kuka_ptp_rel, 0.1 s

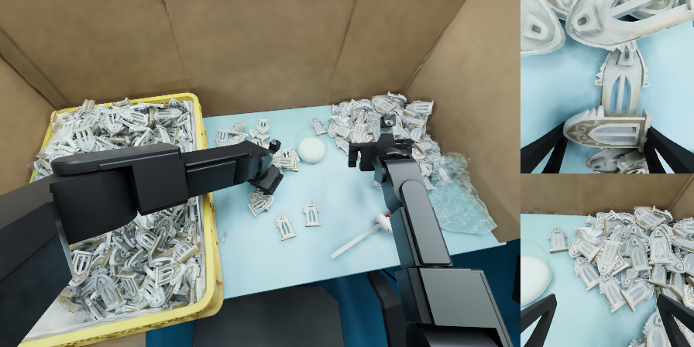R joints -5 8 -1 -86 0 1 35, 605 -278 122, 83 -10 -54, -2 -99 15, 100. L joints 46 -12 -87 64 68 22 -55, 541 22 16, 6 -14 -99, -53 -84 8, 72. Torso joints 17. Base. Camera 218 25 635, 50 0 -86, 0 -100 -1

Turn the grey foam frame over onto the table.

L: PTP_REL {A1 0.04, A2 0.05, A3 0.00, A4 -0.01, A5 0.00, A6 -0.11, A7 0.00}
L: GRIP(61.7)
